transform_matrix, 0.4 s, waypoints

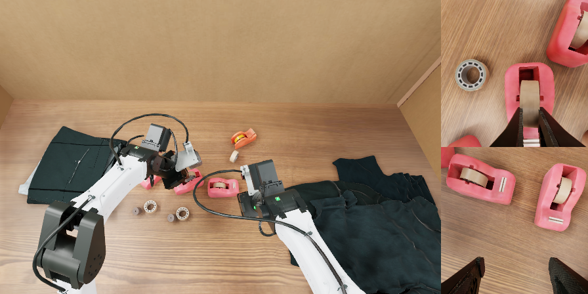R 325 -152 129, 37 12 -92, 29 -96 -1, 57. L 425 52 76, 18 -45 -87, -91 -41 2, 15. Camera 68 -48 889, 49 -1 -87, 0 -100 2
right matrix: 0.882 0.287 0.374 0.325 0.261 -0.958 0.119 -0.152 0.392 -0.008 -0.920 0.129; gripper: 0.057
left matrix: 0.365 -0.913 0.182 0.425 -0.795 -0.407 -0.449 0.052 0.484 0.020 -0.875 0.076; gripper: 0.015

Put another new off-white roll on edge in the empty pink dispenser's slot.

right matrix: 0.883 0.287 0.373 0.325 0.261 -0.958 0.119 -0.152 0.391 -0.008 -0.920 0.129; gripper: 0.058
left matrix: 0.382 -0.912 0.147 0.423 -0.801 -0.406 -0.440 0.052 0.461 0.050 -0.886 0.058; gripper: 0.009
